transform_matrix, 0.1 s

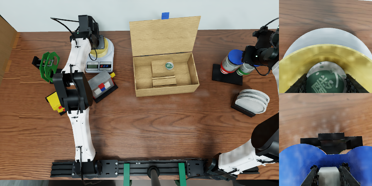R 460 -409 191, 58 -11 -81, -19 -98 0, 20. L 623 283 68, 54 3 -84, 5 -100 0, 35. Camera 64 34 799, 35 3 -94, 1 -100 -3
right matrix: 0.792 -0.194 0.578 0.460 -0.158 -0.981 -0.112 -0.409 0.589 -0.002 -0.808 0.191; gripper: 0.020
left matrix: 0.837 0.054 0.544 0.623 0.044 -0.999 0.031 0.283 0.545 -0.001 -0.838 0.068; gripper: 0.035

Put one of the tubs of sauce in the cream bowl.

right matrix: 0.781 -0.192 0.594 0.452 -0.154 -0.981 -0.116 -0.410 0.605 -0.001 -0.796 0.187; gripper: 0.017
left matrix: 0.848 0.054 0.528 0.620 0.044 -0.999 0.030 0.282 0.529 -0.002 -0.849 0.063; gripper: 0.033
